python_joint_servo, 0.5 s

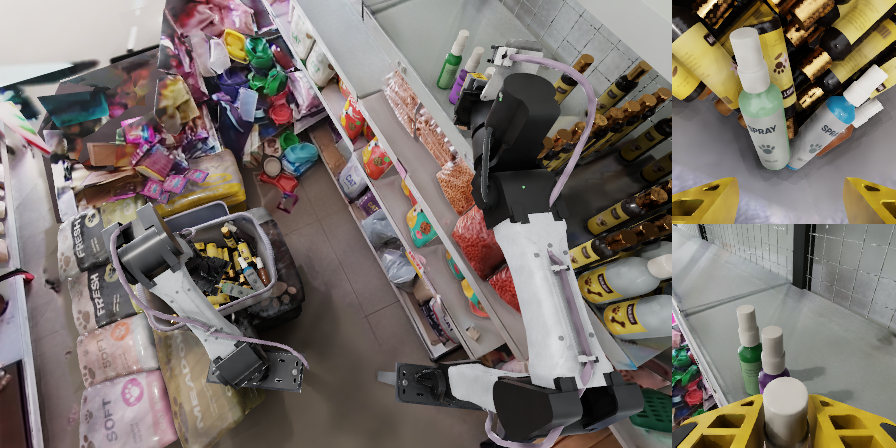R joints 11 85 90 -16 16 2, 468 -167 118, 98 -9 -19, -9 -100 1, 20. L joints 44 142 57 -7 9 -32, 236 402 -493, 9 -13 -99, 96 -24 11, 50. Camera 17 46 524, 39 2 -92, 9 -100 2
right.servo_j([0.189, 1.486, 1.574, -0.282, 0.281, 0.041])
right.gripper.move(0.020)
left.servo_j([0.768, 2.474, 0.997, -0.123, 0.160, -0.560])
left.gripper.move(0.050)

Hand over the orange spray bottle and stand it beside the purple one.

right.servo_j([0.178, 1.486, 1.583, -0.282, 0.271, 0.041])
right.gripper.move(0.000)
left.servo_j([0.778, 2.507, 1.003, -0.112, 0.128, -0.560])
